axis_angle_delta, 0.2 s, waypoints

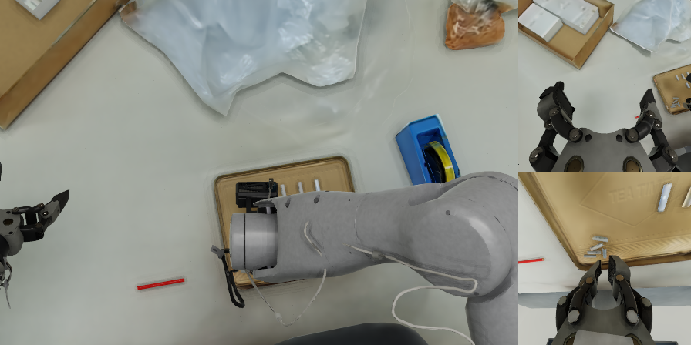R 319 10 42, 0 0 -100, -13 -99 0, 12. L 457 340 262, 78 -22 -59, -28 -96 -1, 121. Camera 192 43 1201, 24 -4 -97, -16 -99 0

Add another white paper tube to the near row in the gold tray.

right position: 0.2 0.0 -1.7; rotation: 0.00 -0.51 0.86 1.0; gripper: 1.2
